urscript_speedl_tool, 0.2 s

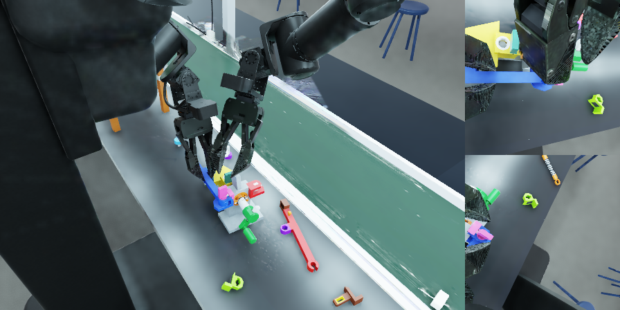R -13 547 562, -28 78 -56, -90 -1 43, 29. L -68 626 628, 20 91 -36, -87 0 -49, 16. Camera 717, 0 66 75, 100 0 0

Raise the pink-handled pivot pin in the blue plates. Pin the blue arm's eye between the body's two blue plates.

speedl(in_tool([0.013, -0.037, -0.049, -0.36, -0.01, 0.43]), a=5) # right
rq_move(175) # right
speedl(in_tool([0.000, 0.000, 0.000, 0.00, 0.00, 0.00]), a=5) # left
rq_move(255) # left
